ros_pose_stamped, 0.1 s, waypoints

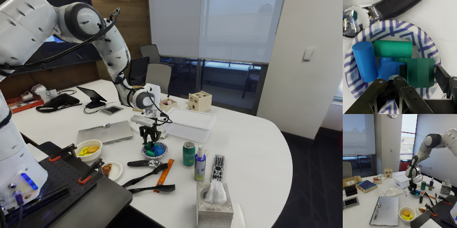R 523 -94 55, -26 -1 -97, -2 100 -1, 49. Camera -61 -624 649, 75 48 -46, 52 -85 -2
pose: {position: {x: 0.5230, y: -0.0945, z: 0.0545}, orientation: {x: 0.012, y: -0.991, z: 0.005, w: 0.131}}
gripper: {position: 0.0491}

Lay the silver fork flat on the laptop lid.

pose: {position: {x: 0.5317, y: -0.0893, z: 0.0944}, orientation: {x: 0.011, y: -0.992, z: 0.003, w: 0.129}}
gripper: {position: 0.0490}
